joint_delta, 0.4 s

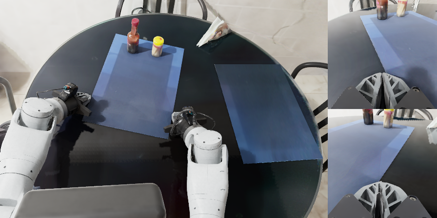R joints -89 -89 103 -87 -13 24 27, 533 -240 8, 83 17 -52, 20 -98 1, 0. L joints 64 -87 -82 -56 12 18 -33, 619 73 8, 69 -49 -53, -59 -81 -1, 0. Camera -5 -20 863, 54 -17 -82, -10 -99 14

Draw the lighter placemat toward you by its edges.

R502492492507495504493500 L507492505500504506506500
